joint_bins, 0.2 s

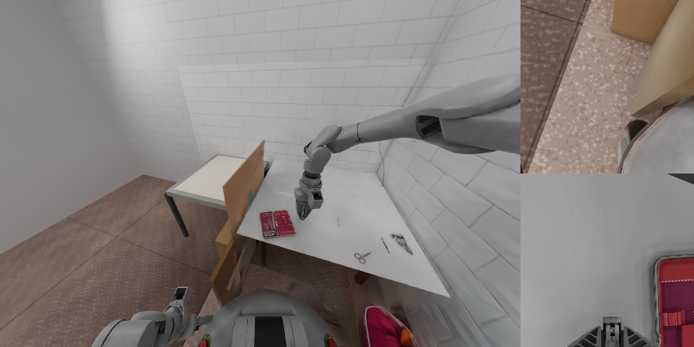R joints 58 -31 -134 -80 -14 47 44, 518 -175 71, 1 0 -100, -6 100 0, 11. L joints 92 8 -9 -129 -7 71 -7, 216 290 -192, 28 -3 -96, 0 -100 3, 119. Base. Camera 45 27 626, 84 0 -55, 0 -100 0

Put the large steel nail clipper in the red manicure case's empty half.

112 162 138 169 136 141 128 12 128 128 128 128 128 128 128 252 128 128 128
